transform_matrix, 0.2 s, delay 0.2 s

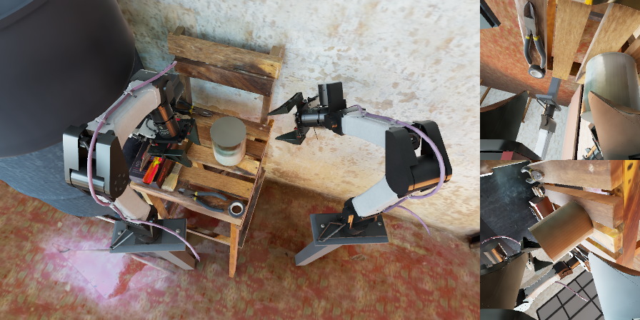R 306 -95 124, 35 76 -54, -50 -33 -80, 87. L 204 173 140, -24 -14 -96, 95 -23 -21, 87. Camera -196 39 868, 45 -2 -89, -4 -100 0
right matrix: 0.789 -0.503 0.354 0.306 -0.555 -0.335 0.761 -0.095 -0.264 -0.797 -0.543 0.124; gripper: 0.087
left matrix: 0.188 0.952 -0.241 0.204 0.964 -0.226 -0.142 0.173 -0.190 -0.206 -0.960 0.140; gripper: 0.087

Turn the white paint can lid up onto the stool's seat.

right matrix: 0.640 -0.711 0.292 0.292 -0.480 -0.073 0.874 -0.046 -0.600 -0.699 -0.388 0.095
left matrix: -0.213 0.910 -0.356 0.223 0.923 0.068 -0.378 0.163 -0.320 -0.409 -0.855 0.114
